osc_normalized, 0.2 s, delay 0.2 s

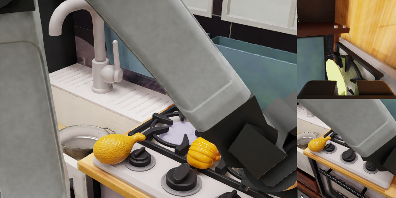R 324 -98 51, 81 13 -58, -57 -10 -82, 3. Camera -146 -274 398, 69 56 -46, 63 -77 0

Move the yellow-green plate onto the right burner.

[-0.004, 0.005, -0.010, 0.001, 0.009, 0.001, 1.00]
